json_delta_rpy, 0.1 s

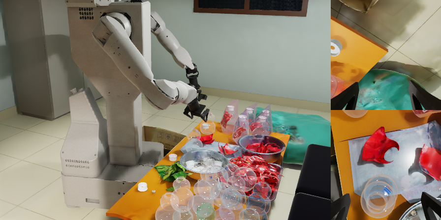R 413 51 216, 25 44 -86, 88 -48 0, 89. L 357 561 175, 17 8 -98, -33 94 2, 63. Base. Camera 524 -1787 935, -15 93 -34, 99 16 0

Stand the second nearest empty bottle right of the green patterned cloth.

{"right": {"position": {"x": -8.0, "y": -14.0, "z": -0.2}, "rotation": {"roll": 0.1, "pitch": 0.5, "yaw": 0.4}, "grip": 1.00}, "left": {"grip": 0.73}}
